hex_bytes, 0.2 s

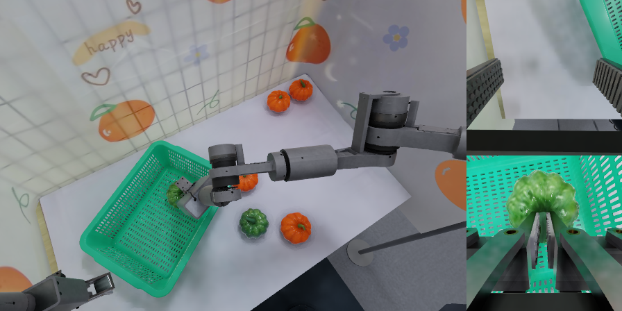R -132 700 228, -38 88 29, 63 2 78, 7. L -305 632 -24, -1 100 0, 86 0 50, 81. Camera 775, 0 89 45, 100 0 0

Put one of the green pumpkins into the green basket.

7EA7F481D800800800F77800800800800800800000
